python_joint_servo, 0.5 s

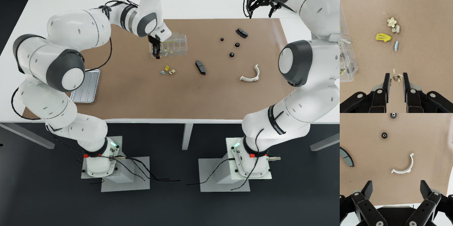R joints -1 -5 1 -99 -3 91 4, 520 -410 337, -6 -6 -100, -3 -100 6, 87. L joints -16 -1 -23 -119 0 120 56, 448 89 161, 0 -1 -100, -100 3 0, 22. Camera -302 3 987, 43 2 -90, 1 -100 -2
right.servo_j([-0.015, -0.091, 0.014, -1.725, -0.051, 1.582, 0.064])
right.gripper.move(0.087)
left.servo_j([-0.285, -0.010, -0.398, -2.077, -0.005, 2.094, 0.973])
left.gripper.move(0.022)

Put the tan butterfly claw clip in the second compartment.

right.gripper.move(0.088)
left.servo_j([-0.283, 0.266, -0.352, -1.802, 0.118, 2.068, 0.919])
left.gripper.move(0.000)
